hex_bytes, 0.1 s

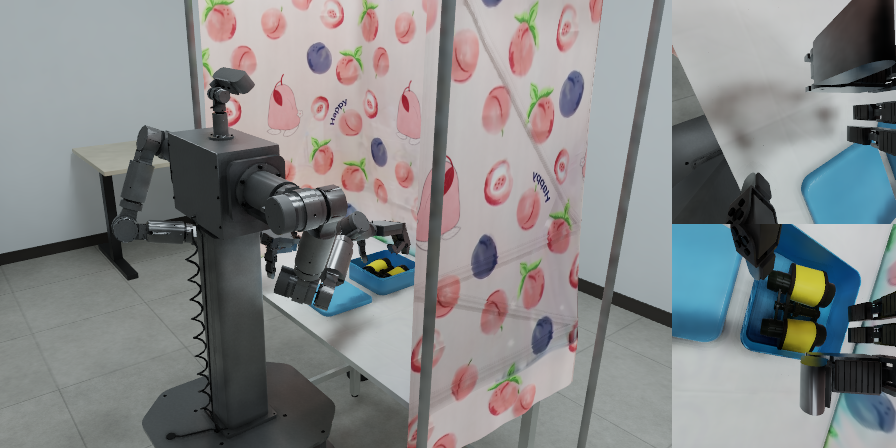R 154 769 1810, -5 99 10, -95 -2 -32, 113, tips -59 -33 151, -97 -162 147, -73 -182 144, -6 -90 63. L -166 815 1801, -6 97 -23, 74 20 64, 123, tips -62 50 146, -91 186 128, -72 216 121, -11 105 32. Camera 874, 0 34 94, 100 0 0

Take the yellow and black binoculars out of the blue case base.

7C37C38607F37FE76816180080080080080080080080080080080080080080080080080080009F8008008007F980C7FD800800800800800800
